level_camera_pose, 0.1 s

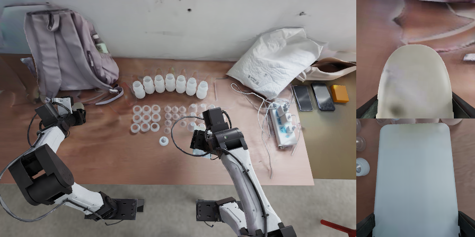R 101 728 178, -17 97 19, 95 21 -22, 73. L -469 840 354, -5 74 67, 99 -6 14, 58. Camera 887, 1 93 36, 100 -1 0
R525682295483597519595521478073 L383710338495574567599494514058

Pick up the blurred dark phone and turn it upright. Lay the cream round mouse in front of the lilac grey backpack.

R507674302458590507585542468032 L379704347497569573600499505017
